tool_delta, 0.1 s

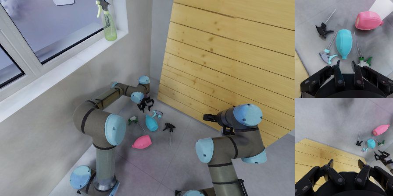R 375 678 404, 8 89 46, -98 -1 19, 88. L 3 986 678, 5 99 -13, -91 -1 -42, 45. Camera 1099, 1 77 63, 100 -1 0

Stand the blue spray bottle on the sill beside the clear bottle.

L497498510500501499501
